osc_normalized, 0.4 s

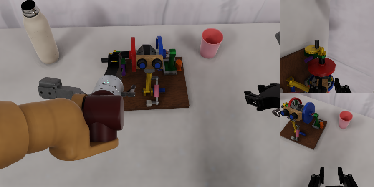R 500 -234 200, 62 26 -74, 39 -92 0, 29. L 621 68 166, 82 -12 -55, 56 -1 83, 26. Camera 172 42 774, 51 -3 -86, -6 -100 0

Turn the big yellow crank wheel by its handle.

[0.000, 0.000, 0.000, 0.000, 0.000, 0.000, 0.17, 0.158, 0.268, -0.148, -0.039, -0.015, -0.060, 0.27]
